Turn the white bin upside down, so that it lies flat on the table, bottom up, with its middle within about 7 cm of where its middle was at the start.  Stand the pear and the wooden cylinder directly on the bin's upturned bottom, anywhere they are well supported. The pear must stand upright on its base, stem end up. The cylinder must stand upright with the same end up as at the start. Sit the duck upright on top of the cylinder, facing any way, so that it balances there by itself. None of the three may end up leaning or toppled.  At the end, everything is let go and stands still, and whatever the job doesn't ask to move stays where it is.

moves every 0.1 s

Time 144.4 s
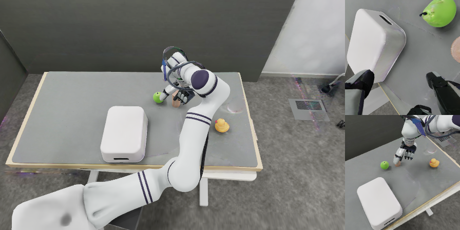C556 R497711417442577476564562546077e526618357

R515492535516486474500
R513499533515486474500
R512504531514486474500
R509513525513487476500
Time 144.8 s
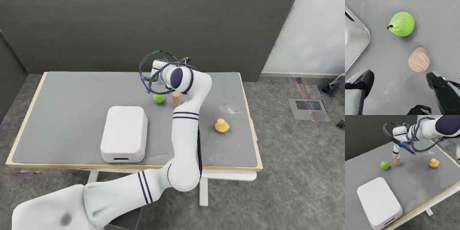C556 R505710434481598492570519569077e510617360

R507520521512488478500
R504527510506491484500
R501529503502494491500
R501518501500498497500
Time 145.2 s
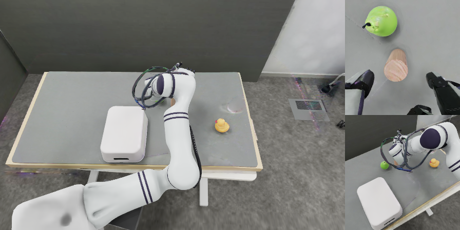C556 R506718438498600501564501577077e500624362

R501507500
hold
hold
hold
